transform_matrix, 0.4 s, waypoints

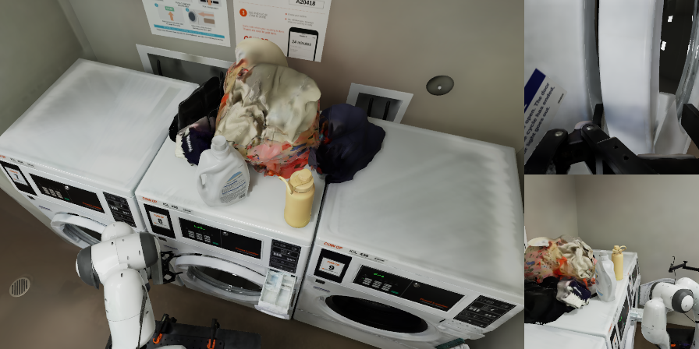R 459 99 -437, 45 -66 -60, -88 -23 -42, 72. Camera -42 -334 1077, 57 5 -82, 9 -100 0
matrix: -0.139 -0.881 0.452 0.459 -0.715 -0.227 -0.661 0.099 0.685 -0.415 -0.598 -0.437; gripper: 0.072

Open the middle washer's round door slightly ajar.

matrix: -0.102 -0.910 0.401 0.434 -0.721 -0.211 -0.660 0.098 0.685 -0.357 -0.635 -0.443
